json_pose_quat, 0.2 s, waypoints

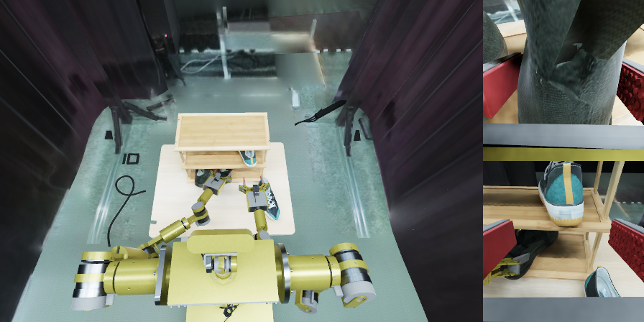R 476 -127 248, 94 7 -33, 8 -100 0, 81. L 610 23 59, 80 -35 -49, -39 -92 1, 70. Camera -83 -35 1424, 49 -3 -87, -3 -100 2
{"right": {"position": [0.476, -0.127, 0.248], "rotation": [0.023, -0.815, -0.030, -0.578], "gripper": 0.081}, "left": {"position": [0.610, 0.023, 0.059], "rotation": [0.104, 0.845, -0.171, 0.495], "gripper": 0.070}}

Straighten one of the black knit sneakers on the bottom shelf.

{"right": {"position": [0.474, -0.128, 0.246], "rotation": [0.023, -0.817, -0.028, -0.575], "gripper": 0.083}, "left": {"position": [0.610, 0.023, 0.060], "rotation": [0.100, 0.846, -0.164, 0.496], "gripper": 0.030}}
